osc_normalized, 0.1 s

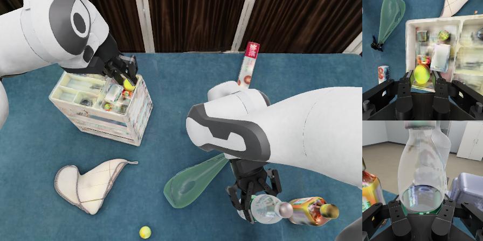R 217 -202 160, -86 -35 -37, -41 91 9, 59. L 529 159 252, -9 -30 -95, 19 93 -31, 35. Camera 176 -3 860, 37 2 -93, 4 -100 0

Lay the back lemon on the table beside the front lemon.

[-0.010, 0.000, -0.077, -0.019, 0.008, -0.014, 0.55, 0.000, 0.000, 0.000, 0.000, 0.000, 0.000, 0.17]
